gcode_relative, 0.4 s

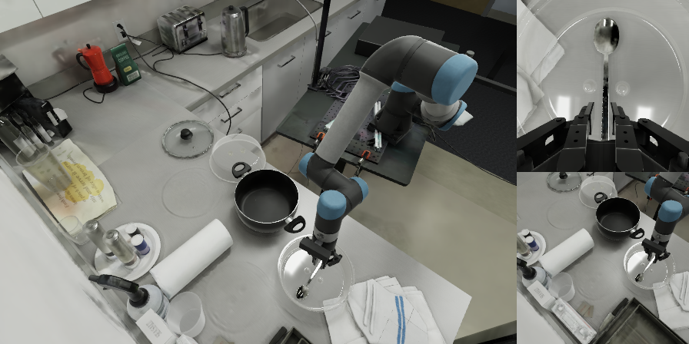R 674 164 65, 14 16 -98, 17 -98 -14, 20. Camera 1086 293 1048, -43 -44 -79, -72 69 0

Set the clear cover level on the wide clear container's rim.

G91 G1 X-0.8 Y-1.5 Z40.3 A0.0 B0.0 C0.0 S59.8
